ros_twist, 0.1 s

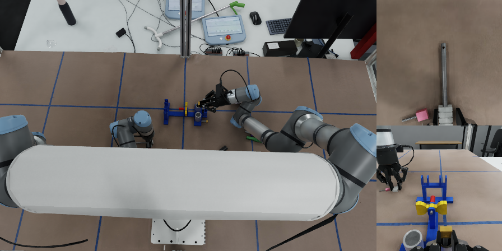R 592 -108 90, 3 85 -53, 100 -3 1, 20. L 389 178 15, 0 -1 -100, 100 9 0, 32. Camera -153 -25 1505, 40 -1 -92, 2 -100 1

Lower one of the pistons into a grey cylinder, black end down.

right_twist: {linear: {x: 0.000, y: 0.000, z: 0.000}, angular: {x: 0.00, y: 0.00, z: 0.00}}
right_gripper: {position: 0.000}
left_twist: {linear: {x: 0.000, y: 0.000, z: 0.000}, angular: {x: 0.00, y: 0.00, z: 0.00}}
left_gripper: {position: 0.032}
